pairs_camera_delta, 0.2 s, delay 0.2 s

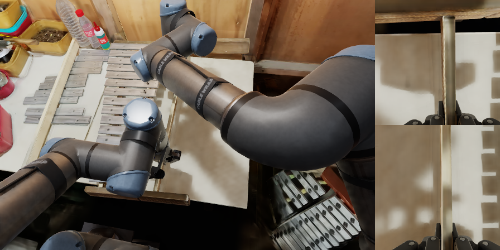R -40 -120 871, 0 66 75, -99 -12 10, 14. L -80 116 755, 4 45 89, -99 -13 11, 14. Camera 771, -7 -45 -89

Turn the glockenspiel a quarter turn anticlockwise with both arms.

R: position x=+0 y=+6 z=+8 rotation rx=-0.5 ry=+0.6 rz=-0.4 grip=-13 | L: position x=+0 y=+3 z=+7 rotation rx=+0.0 ry=+0.3 rz=-0.4 grip=-13
